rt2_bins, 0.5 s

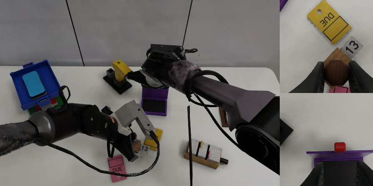R 458 -39 126, 50 -6 -86, -12 -99 0, 32. L 275 38 105, 21 -42 -88, -88 -47 1, 24. Camera -2 20 688, 59 -1 -80, -2 -100 0

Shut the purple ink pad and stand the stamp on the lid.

0 128 129 128 128 128 128 174 115 153 136 129 128 136 255
